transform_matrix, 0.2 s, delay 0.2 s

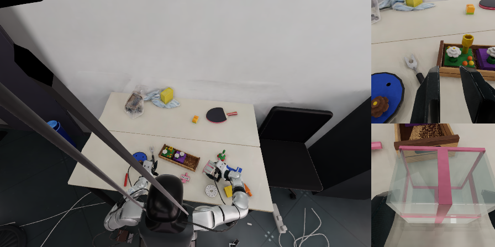R 311 -205 40, 44 74 -50, 86 -51 0, 82. L 297 132 106, 95 -18 -26, -19 -98 0, 22. Camera -119 -57 1012, 62 3 -79, 8 -100 3
right matrix: 0.256 0.860 0.442 0.311 0.430 -0.511 0.745 -0.205 0.866 -0.001 -0.500 0.040; gripper: 0.082
left matrix: 0.252 -0.185 0.950 0.297 -0.048 -0.983 -0.179 0.132 0.966 0.000 -0.257 0.106; gripper: 0.022

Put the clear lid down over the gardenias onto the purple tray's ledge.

right matrix: 0.256 0.860 0.442 0.315 0.432 -0.511 0.743 -0.197 0.865 0.001 -0.502 0.035; gripper: 0.083
left matrix: 0.252 -0.185 0.950 0.297 -0.047 -0.983 -0.179 0.131 0.967 0.000 -0.256 0.106; gripper: 0.021
